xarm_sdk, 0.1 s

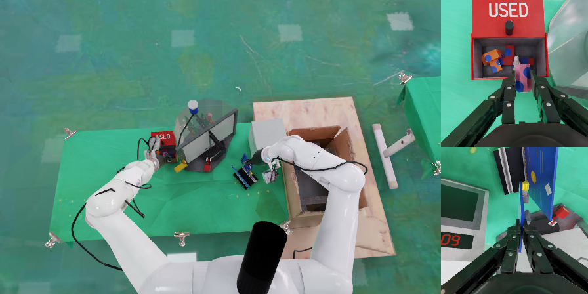R 500 -80 178, 20 25 -95, -44 89 14, 4. L 565 339 110, 48 -5 -87, 2 -100 7, 22. Camera 53 59 1468, 38 0 -93, -2 -100 -1
right.set_servo_cartesian([499.7, -80.5, 178.2, 171.7, 16.8, -156.2])
right.set_gripper_position(35)
left.set_servo_cartesian([564.9, 338.5, 110.5, 175.3, -28.7, 3.5])
left.set_gripper_position(192)

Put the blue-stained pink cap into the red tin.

right.set_servo_cartesian([492.4, -85.9, 155.3, 174.8, 15.8, -151.4])
right.set_gripper_position(0)
left.set_servo_cartesian([575.3, 338.1, 109.9, 177.3, -29.3, 2.7])
left.set_gripper_position(1)
